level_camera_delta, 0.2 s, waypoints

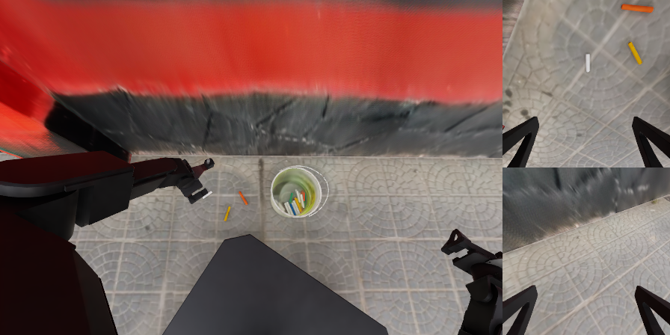R 618 561 -30, 54 53 65, 82 -15 -56, 99. L -200 725 166, 0 100 0, 60 0 -80, 99. Base. Camera 950, 2 95 31, 100 -2 0

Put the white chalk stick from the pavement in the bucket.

R500506500 L500506500500501499499 B500500500
